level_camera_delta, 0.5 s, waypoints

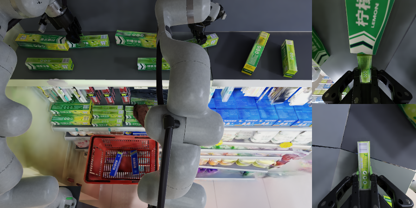R 198 662 729, 25 97 9, 32 0 -95, 32. L -345 663 738, 26 97 1, -6 0 100, 31. Camera 1175, 0 86 51, 100 0 0

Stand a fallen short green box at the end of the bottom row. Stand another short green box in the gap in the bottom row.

R498475500500500501468 L500472498507502498469
